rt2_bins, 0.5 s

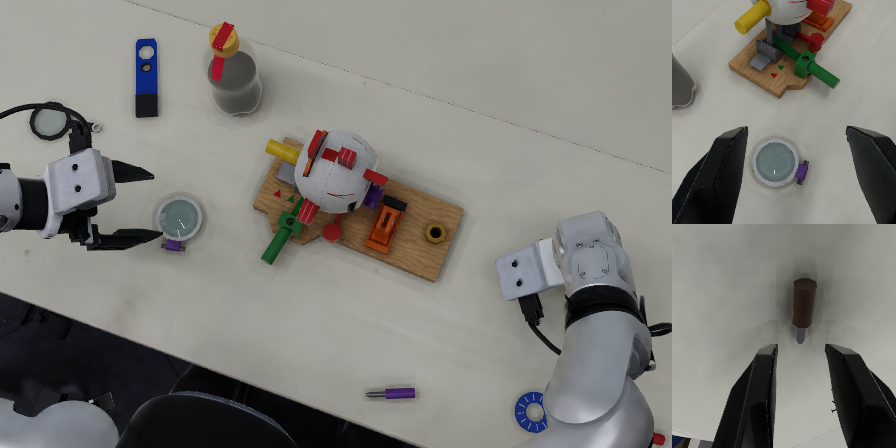R 349 -257 33, 11 -23 -97, 87 50 -2, 25. L 247 200 130, 39 -71 -58, -87 -49 1, 56. Camera 84 -55 941, 24 8 -97, 31 -95 0

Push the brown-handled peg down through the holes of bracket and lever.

0 129 126 115 128 128 128 176 128 128 128 128 128 128 76
